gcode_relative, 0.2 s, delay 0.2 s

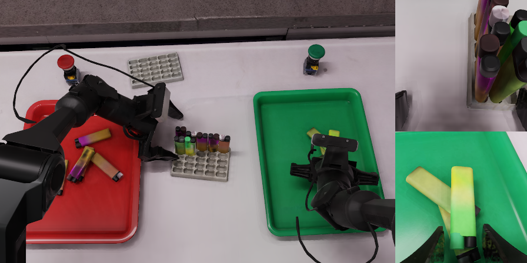R 314 -298 34, 64 -29 -71, -26 -95 15, 34. L 397 27 21, -12 -71 -70, -99 13 4, 99. Camera -2 0 871, 43 -2 -90, -6 -100 0

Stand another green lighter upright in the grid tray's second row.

T1 G91 G1 X0.3 Y-0.4 Z0.4
T2 G91 G1 X0.0 Y0.0 Z0.0 A0.0 B0.0 C0.0 S99.7
